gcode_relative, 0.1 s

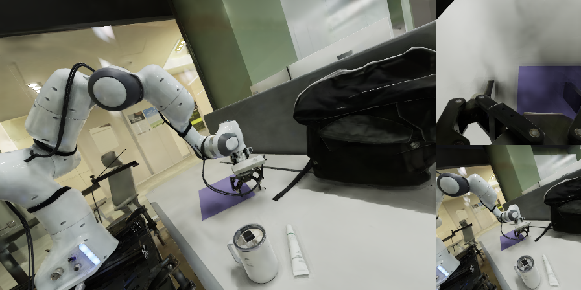R 593 -80 6, -6 2 -100, -91 40 6, 88. Camera 191 -698 419, 47 86 -19, 77 -51 -38

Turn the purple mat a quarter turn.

G91 G1 X-0.5 Y0.0 Z-6.7 A0.0 B0.0 C0.0 S88.4
